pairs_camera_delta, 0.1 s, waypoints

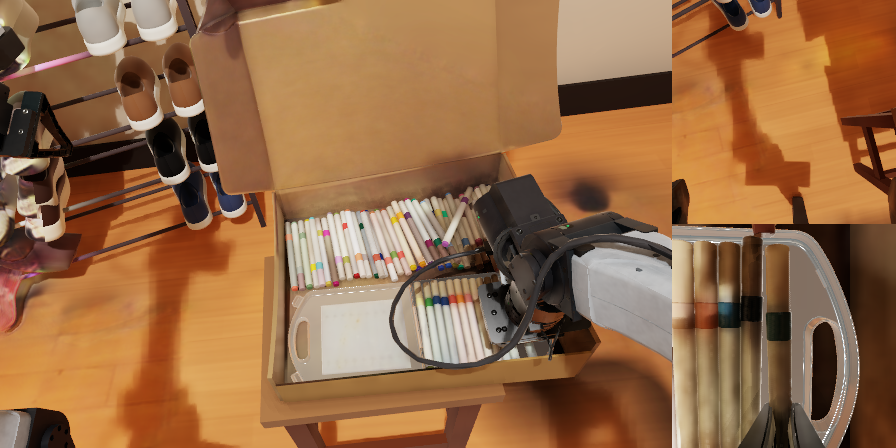R 230 120 586, 23 37 90, 97 -21 -16, 10. L -349 -89 525, 17 19 97, 98 6 -18, 98. Camera 589, -11 -63 -77

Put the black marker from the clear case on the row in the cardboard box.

R: position x=-35 y=-37 z=-30 rotation rx=+1.0 ry=+0.7 rz=+0.0 grip=-5 | L: position x=+0 y=+0 z=+0
